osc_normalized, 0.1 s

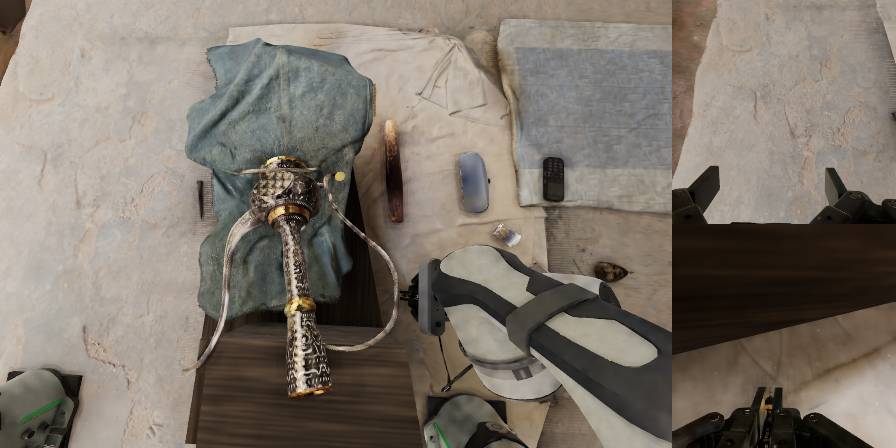R 273 -338 40, 0 46 -89, 100 -3 -1, 10. L 345 528 381, 46 -1 -89, 0 -100 1, 88. Camera 297 -196 685, 20 3 -98, 5 -100 -2

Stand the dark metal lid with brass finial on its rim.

[0.002, 0.000, 0.005, 0.003, -0.006, -0.003, 1.00, 0.000, 0.000, 0.000, 0.000, 0.000, 0.000, -1.00]
